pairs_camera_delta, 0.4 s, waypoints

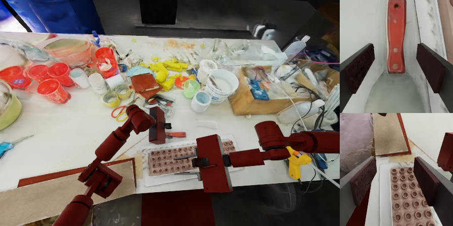R 30 198 482, -82 30 48, -6 -89 45, 45. L -1 109 719, 44 38 81, 5 90 -44, 50. Camera 739, 7 -45 -89

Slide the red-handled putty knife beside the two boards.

R: position x=+0 y=-3 z=+1 rotation rx=+0.0 ry=+0.0 rz=+0.2 grip=+1 | L: position x=-1 y=+14 z=+30 rotation rx=+0.1 ry=+0.1 rz=-0.2 grip=-1
